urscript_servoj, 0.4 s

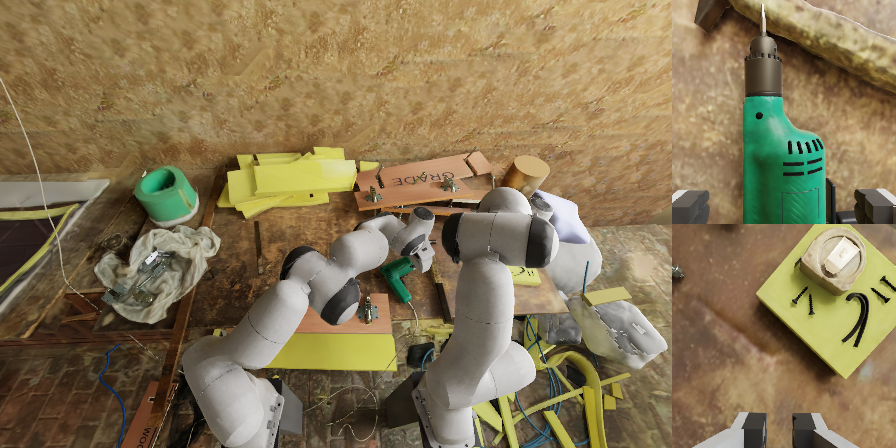R joints 12 32 -49 -122 36 138 41, 453 -643 140, 0 0 -100, -84 -55 0, 14. L joints -51 55 0 -71 0 126 60, 475 -277 92, -1 1 -100, -91 -42 0, 78. Camera -117 35 1091, 62 -2 -79, -4 -100 -1
servoj([0.2082, 0.5513, -0.8545, -2.1292, 0.6310, 2.4110, 0.7102]) # right
rq_move(210) # right
servoj([-0.8882, 0.9577, 0.0019, -1.2474, -0.0026, 2.1965, 1.0421]) # left
rq_move(0) # left

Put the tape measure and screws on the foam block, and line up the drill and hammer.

rq_move(205) # right
servoj([-0.8897, 1.0444, 0.0016, -1.1821, -0.0033, 2.2245, 1.0406]) # left
